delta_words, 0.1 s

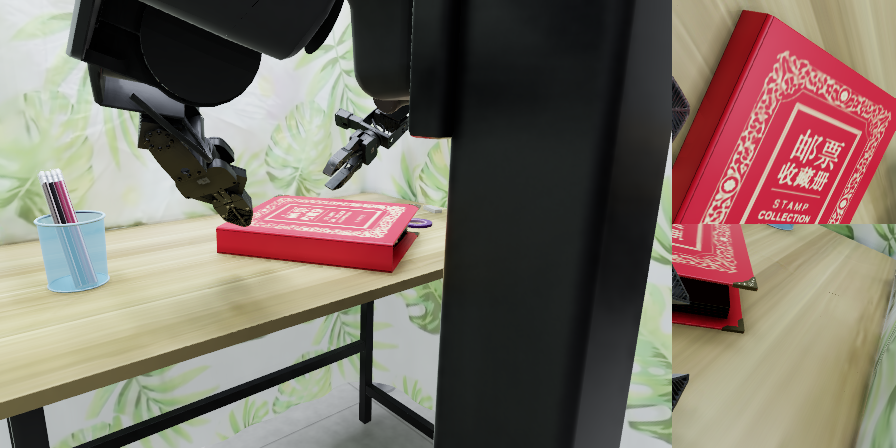R -15 189 1193, -64 54 -55, 9 76 64, 45. L -145 176 754, 24 67 70, 95 -30 -4, 0. Camera 269, 0 24 97, 100 0 0

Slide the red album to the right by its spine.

R left 2 up 1 away 1 tipaway 0 close 1 L near 1 tipaway 0
